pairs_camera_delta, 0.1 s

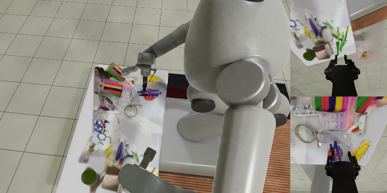R -2 -66 1245, -3 50 86, 10 -86 50, 56. L -37 378 876, -2 42 91, 89 43 -18, 29. Camera 1100, 0 -51 -86

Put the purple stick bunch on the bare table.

R: position x=-1 y=+16 z=-13 rotation rx=-0.3 ry=-3.0 rz=-5.0 grip=+1 | L: position x=+0 y=+0 z=+0 grip=+1
